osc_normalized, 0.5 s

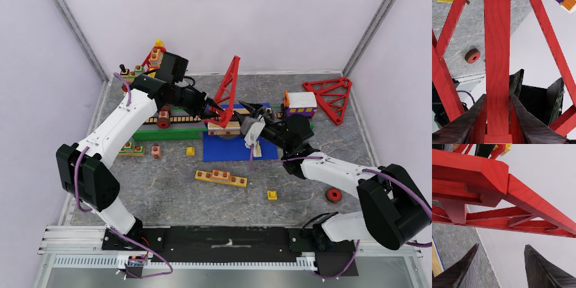R 347 -42 258, 53 84 12, 48 -41 77, 33. L 343 23 251, 29 -64 -71, 59 -46 66, 16. Camera -110 4 850, 49 3 -87, 1 -100 -3

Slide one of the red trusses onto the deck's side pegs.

[0.001, 0.001, 0.011, 0.002, -0.010, 0.007, 0.22, 0.001, -0.007, 0.027, -0.022, -0.023, -0.019, 0.99]
